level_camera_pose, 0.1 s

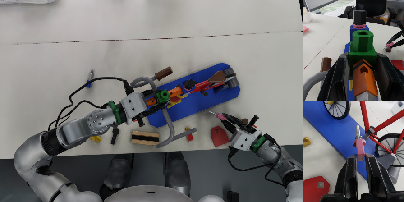R 209 761 63, -63 44 64, 42 -50 76, 7. L 16 643 104, 89 25 38, 39 0 -92, 26. Camera 862, -1 99 15, 100 1 0
R552690266437544564542450576007 L504661276589525538539500408026

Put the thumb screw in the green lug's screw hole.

R553683268435541564529435570000 L504661276589525538539500408000
